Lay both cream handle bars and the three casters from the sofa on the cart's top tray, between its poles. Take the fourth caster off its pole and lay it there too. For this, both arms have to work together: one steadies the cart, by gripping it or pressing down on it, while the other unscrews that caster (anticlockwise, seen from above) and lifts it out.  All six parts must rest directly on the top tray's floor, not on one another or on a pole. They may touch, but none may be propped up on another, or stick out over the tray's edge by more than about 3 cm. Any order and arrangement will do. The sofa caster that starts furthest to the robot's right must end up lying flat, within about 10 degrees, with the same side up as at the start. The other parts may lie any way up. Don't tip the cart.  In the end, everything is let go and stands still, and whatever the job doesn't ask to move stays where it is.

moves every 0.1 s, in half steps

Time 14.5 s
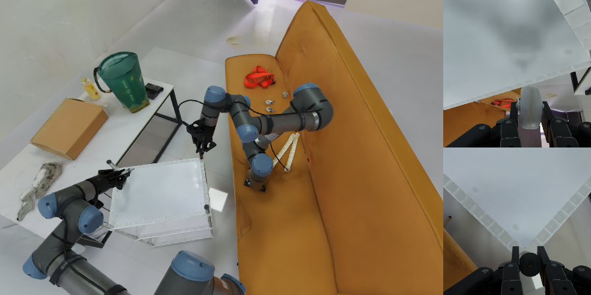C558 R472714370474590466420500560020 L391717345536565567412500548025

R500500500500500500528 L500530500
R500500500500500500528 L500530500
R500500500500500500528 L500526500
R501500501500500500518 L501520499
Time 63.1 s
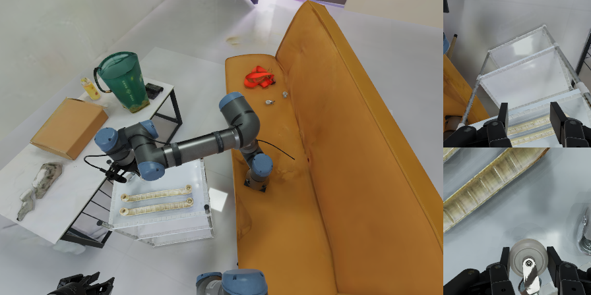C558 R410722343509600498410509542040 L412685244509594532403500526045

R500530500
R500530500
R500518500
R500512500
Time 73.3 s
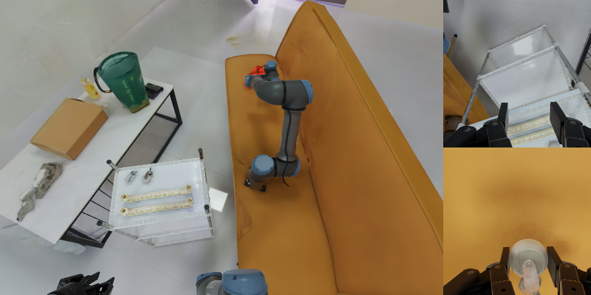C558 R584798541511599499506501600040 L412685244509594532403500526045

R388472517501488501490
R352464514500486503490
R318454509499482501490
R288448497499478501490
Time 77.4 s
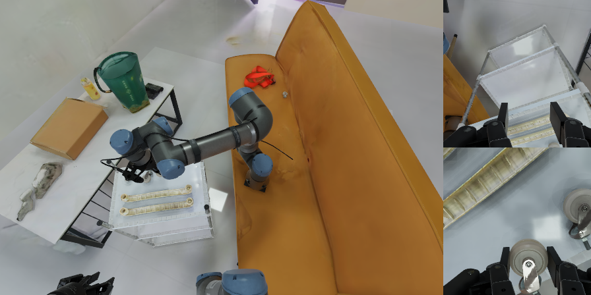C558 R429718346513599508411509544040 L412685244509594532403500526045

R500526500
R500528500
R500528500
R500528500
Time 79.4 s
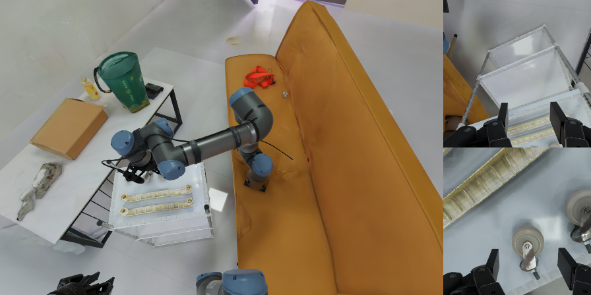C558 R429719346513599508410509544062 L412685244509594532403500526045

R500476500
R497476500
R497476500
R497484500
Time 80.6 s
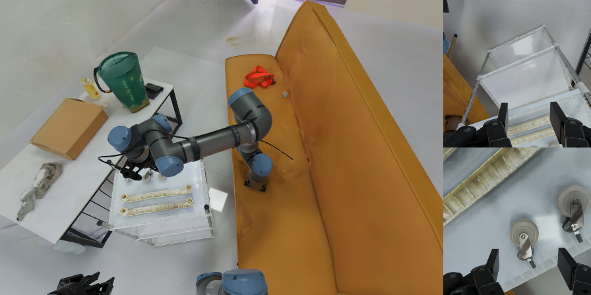C558 R427715348512599508412507546062 L412685244509594532403500526045

R451528573500528506500
R439536600501538507500
R428544631502548510500
R425550659503556511500
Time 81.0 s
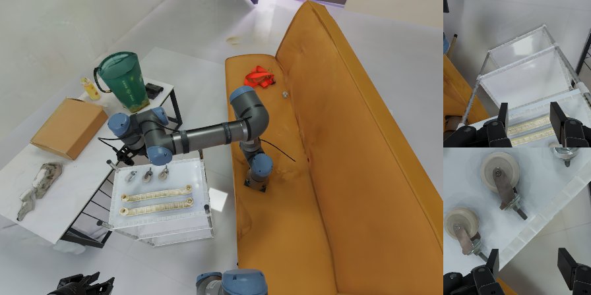C558 R416721367509599506426503567062 L412685244509594532403500526045

R427558692504562513500
R437564721506568514500
R450570751506576517500
R472574778506582517500
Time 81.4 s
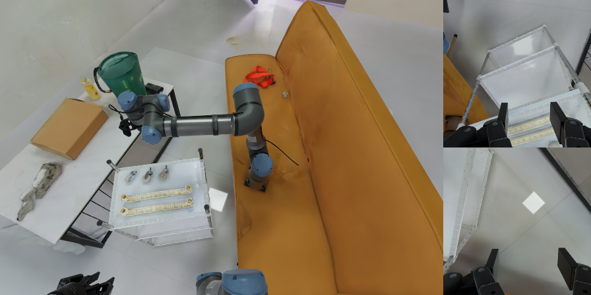C558 R405733408502600507462495592062 L412685244509594532403500526045

R501578803506586517500
R509552699504554510500
R533554709506558511500
R562562743507568513500
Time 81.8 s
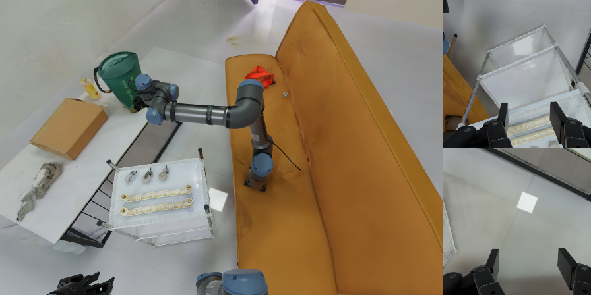C558 R408743450497599510503490599062 L412685244509594532403500526045

R562556720507562510500
R586556718507562510500
R624564742510570513500
R616556717509562511500
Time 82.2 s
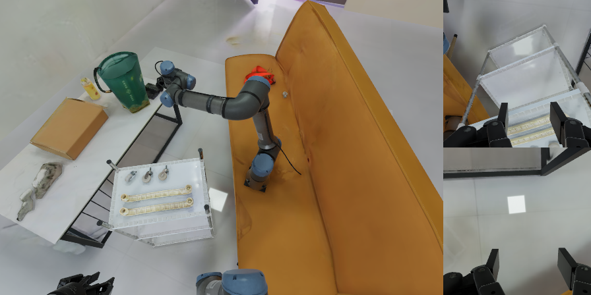C558 R426754495495598518546487588062 L412685244509594532403500526045

R641556702509562511500
R685562717510572513500
R669556693509564511500
R689554670510562510500
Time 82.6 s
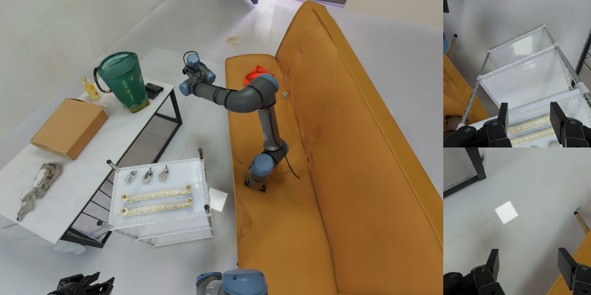C558 R454764529496597525576487563062 L412685244509594532403500526045

R730558671511570511500
R710554652510562510500
R718550623510560510500
R754554615513566510500
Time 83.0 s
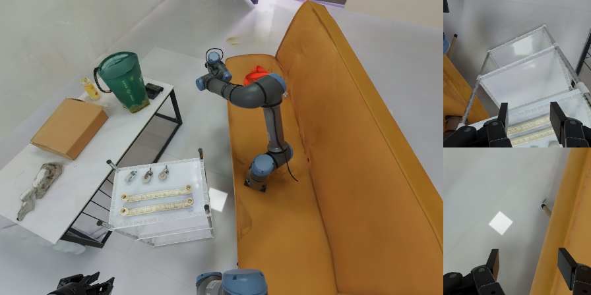C558 R493773555501595532595489528062 L412685244509594532403500526045

R730548599511560508500
R726546572513556507500
R752548557514560508500
R728544550511554506500
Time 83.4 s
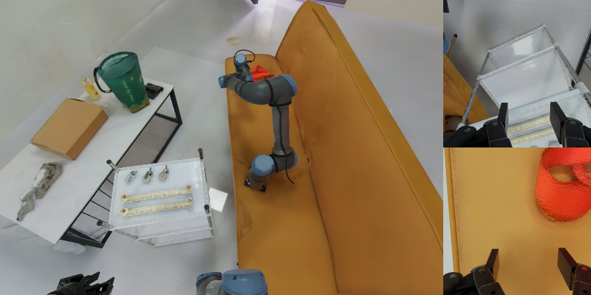C558 R539782570510592538599494487062 L412685244509594532403500526045

R715540526511548506500
R729540512511552506500
R707536506511546506500
R684532492510542504500
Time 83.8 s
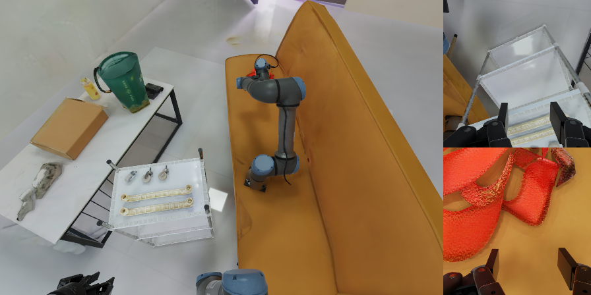C558 R575788572519590540592499460062 L412685244509594532403500526045

R686532481510542504500
R741538468514554505500
R700534461513544504500
R659528460510536501500
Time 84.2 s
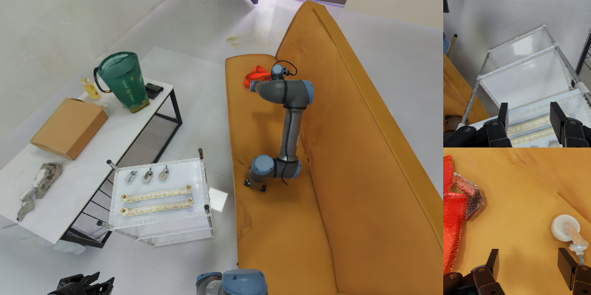C558 R612794567528587541577506436062 L412685244509594532403500526045

R614520466507526501500
R569512478504516501500
R530508490501506501500
R507504499
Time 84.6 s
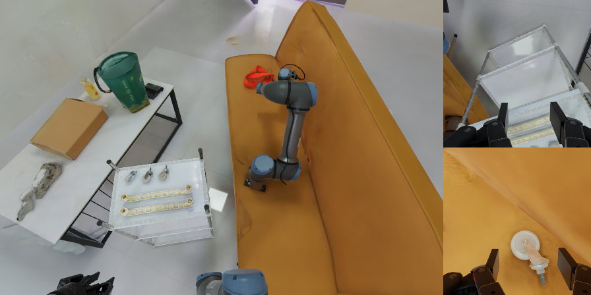C558 R624796563531586540570508429062 L412685244509594532403500526045

hold
hold
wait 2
R503508506
R506512511
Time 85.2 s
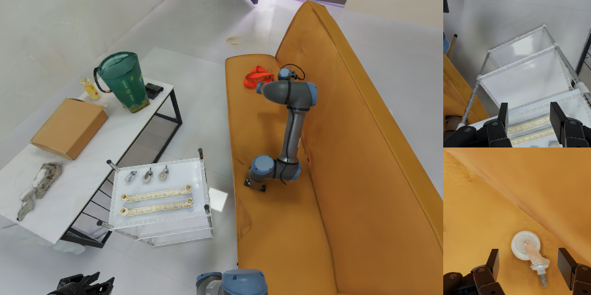C558 R624796564531586540570508429062 L412685244509594532403500526045

R507518515500502500500
R507518513
R504522507
R503524503
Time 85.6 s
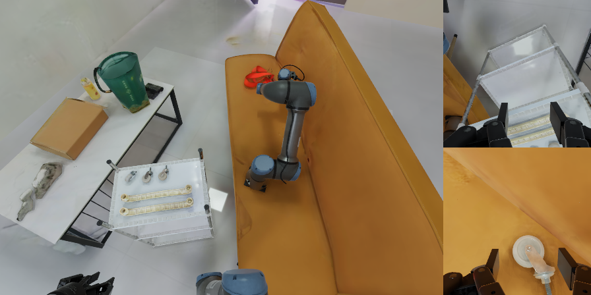C558 R625800566531586540570508429062 L412685244509594532403500526045

R503524503
R504522501
R506520503
R504518504
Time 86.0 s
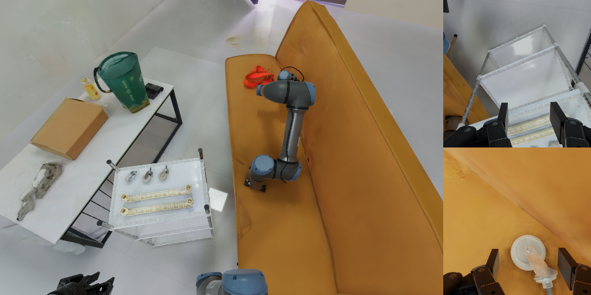C558 R626804566531586539570507428062 L412685244509594532403500526045

R504520504
R504520504
R504512501500502500460
R501504501500502500460
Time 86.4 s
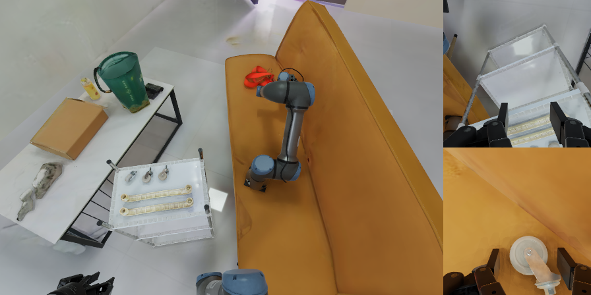C558 R626807567531586539569507428052 L412685244509594532403500526045

R501498501500502500460
R501498501500500500460
R500498500500500500461
R500498500500500500461
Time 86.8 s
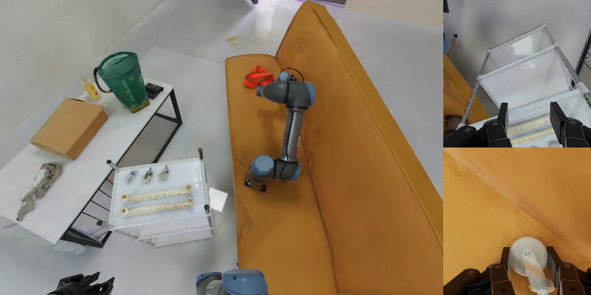C558 R626807567531587539569507428039 L412685244509594532403500526045

R499492496500500500461
R496484493
R493478490
R491474492
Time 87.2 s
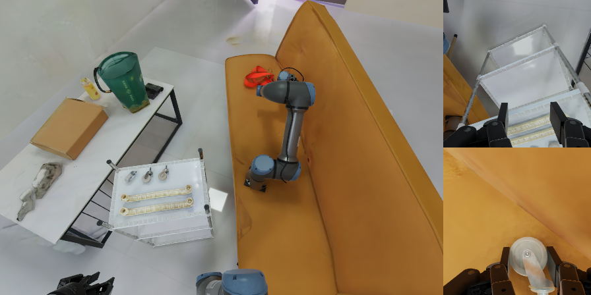C558 R626805566531587539569507428039 L412685244509594532403500526045

R491474492
R491472492
R493474490
R493474490
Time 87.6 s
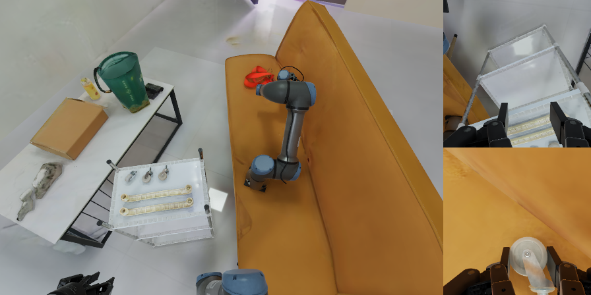C558 R624801564531587539569507428039 L412685244509594532403500526045

R496482493
R497488497
R500496500
R500496500
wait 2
R489494503500498500490
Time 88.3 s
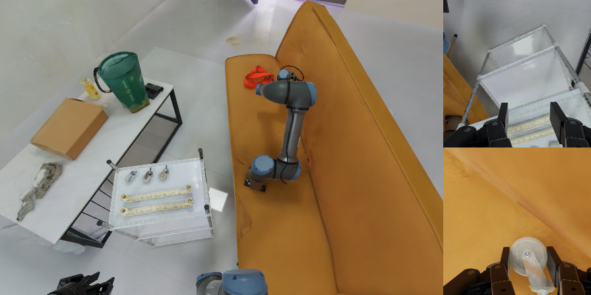C558 R624799564531587539569507428039 L412685244509594532403500526045

R456488510499490499490
R408478519497476500490
R356466527494462500490
R309454526493450501490
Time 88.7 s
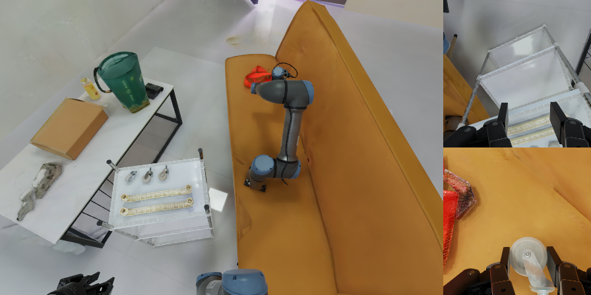C558 R605795567525587542580506440039 L412685244509594532403500526045

R263444520492440500490
R224436505492430500490
R191428481490420499490
R296452480494446500490
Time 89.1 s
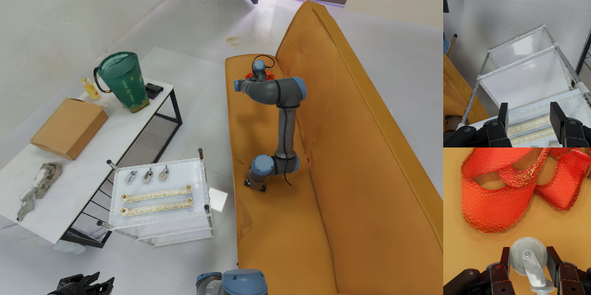C558 R557784567506590543598503479039 L412685244509594532403500526045

R282448457494440500490
R242438427493428499490
R269444430493436499490
R271440405494432500490
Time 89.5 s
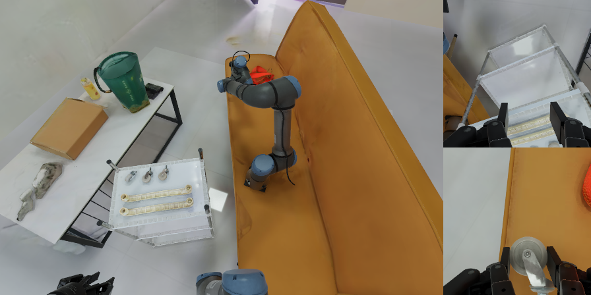C558 R517774556490592539598503517039 L412685244509594532403500526045

R248434363494420500490
R274440374497428500490
R290438348497428500490
R281430303497416500490
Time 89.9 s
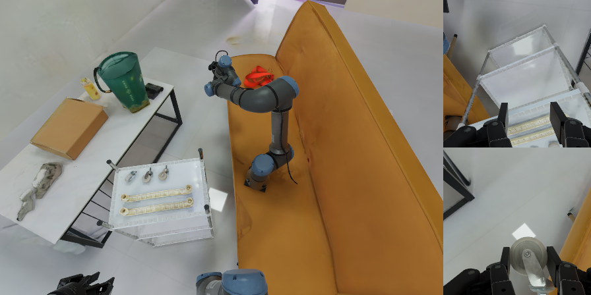C558 R476763531474592528580504560039 L412685244509594532403500526045

R304436323497426500490
R334438304499426501490
R339432261497416503490
R356438284499424504490
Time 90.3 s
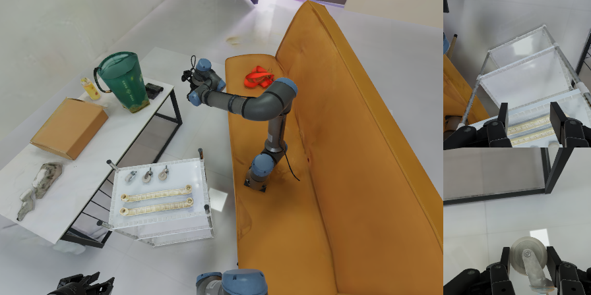C558 R442750490463592510538506592039 L412685244509594532403500526045

R391440279499426504490
R408438245497416506490
R420444270499426504490
R452446277499428507490
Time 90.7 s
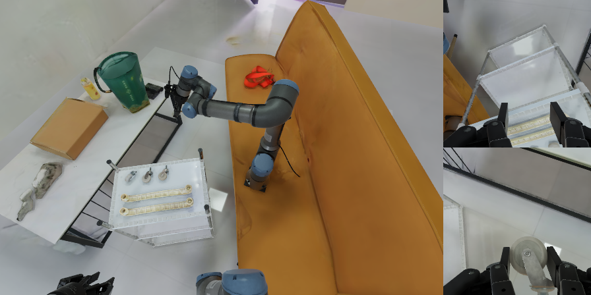C558 R427740451460591491494507600040 L412685244509594532403500526045

R475442257499422507490
R479448281499430507490
R503452299496436507490
R524452289494430509490
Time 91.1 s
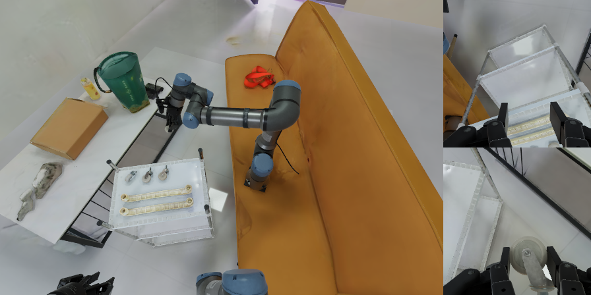C558 R424731412464589473452507587040 L412685244509594532403500526045

R549432221494406511490
R569440257494416511490
R580448293494424511490
R583456327493434510490
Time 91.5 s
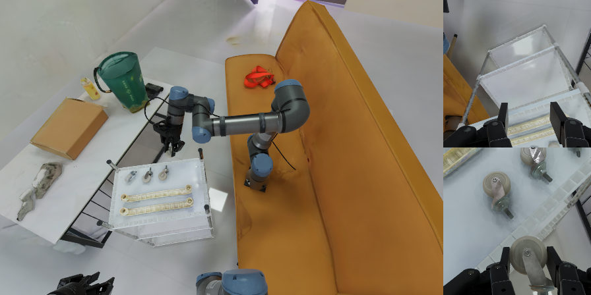C558 R436720369477585453414505551040 L412685244509594532403500526045

R579464359493444510490
R569470392493456507490
R554480424496468504490
R535488456497480503490
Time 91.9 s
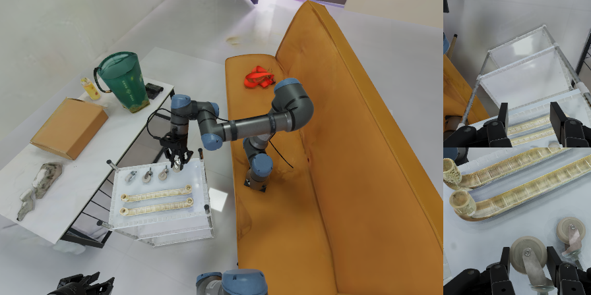C558 R448715350487583446404502527040 L412685244509594532403500526045

R515496481499492501490
R504498496
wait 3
R500510500
R500522500
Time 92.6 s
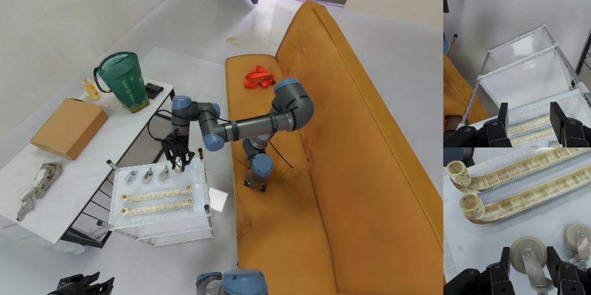C558 R449715348488583445403502524040 L412685244509594532403500526045

R500530500
R500530500
R500530500
R500532500
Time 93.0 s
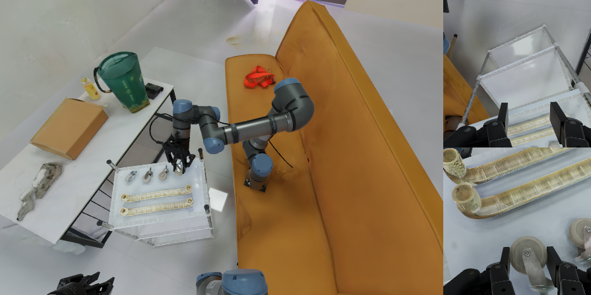C558 R450721348488583445403502524040 L412685244509594532403500526045

R500532500
R499532499
R499520499
R499514499
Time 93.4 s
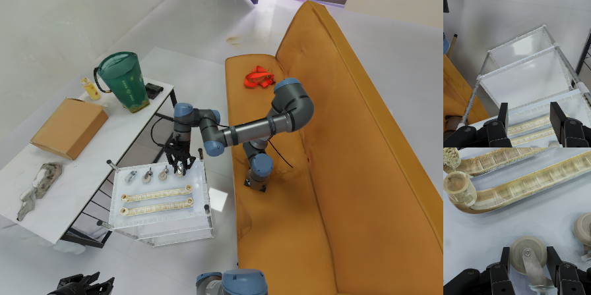C558 R449725348488582445403502524040 L412685244509594532403500526045

R499510501
R499512501500500500523
R500508500500500500523
R500504500500500500523
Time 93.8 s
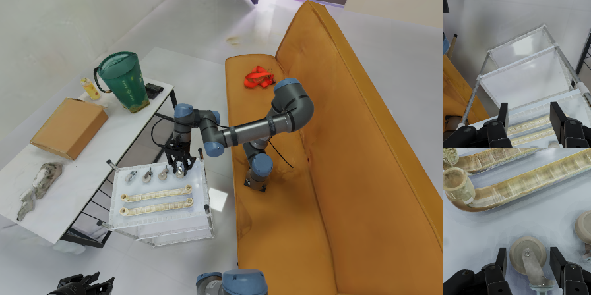C558 R449726348488582445403502524054 L412685244509594532403500526045

R500502500501500499515
R500490500
R500480500
R500472500
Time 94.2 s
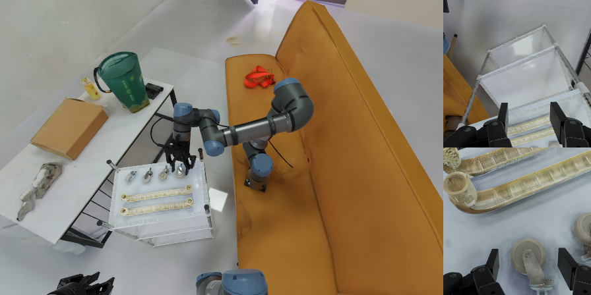C558 R450724348488583445403502524062 L412685244509594532403500526045

R499472501
R499470501
R499470501
R500470500500500500525
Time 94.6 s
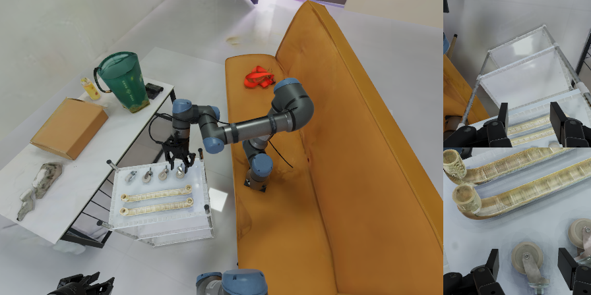C558 R449719348488583445403502524063 L412685244509594532403500526045

R500470500499500501525
R500482500499500501524
R500492500500500500510
hold
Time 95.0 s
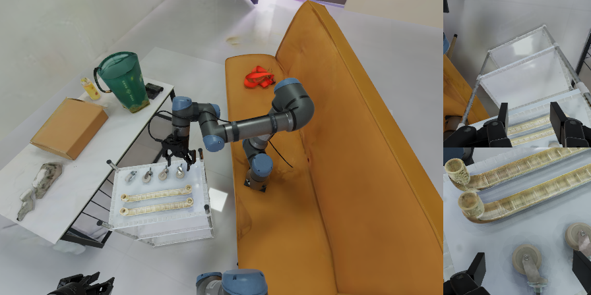C558 R450716348488583445403502524087 L412685244509594532403500526045

hold
hold
hold
R507484501
R531438508
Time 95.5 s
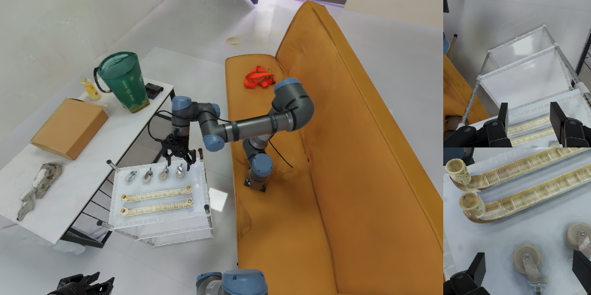C558 R450714349488583445403502524087 L412685244509594532403500526045

R564382518
R592350526
R599358527
R579400522
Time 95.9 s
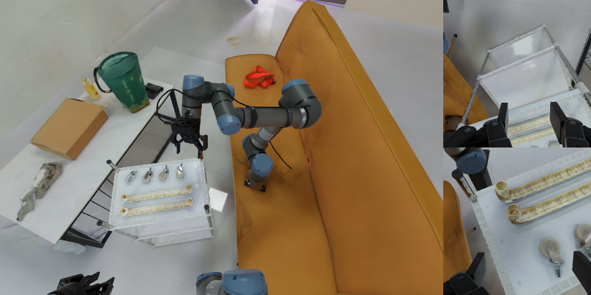C558 R465690353488583445403502524087 L412685244509594532403500526045

R540452511
R511488503
hold
hold
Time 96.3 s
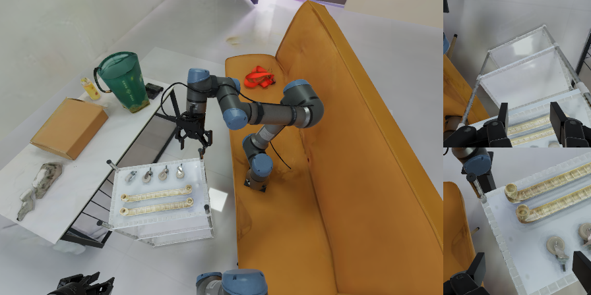C558 R469686354488583445403502524087 L412685244509594532403500526045

hold
hold
hold
hold
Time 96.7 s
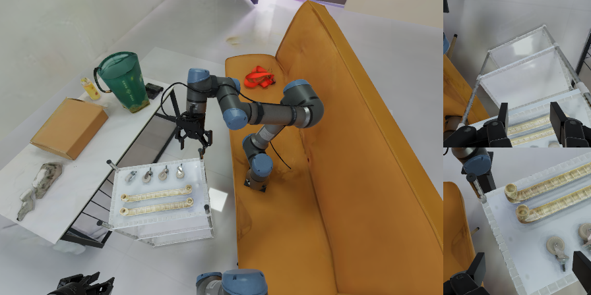C558 R469686354488583445403502524087 L412685244509594532403500526045

hold
hold
hold
hold
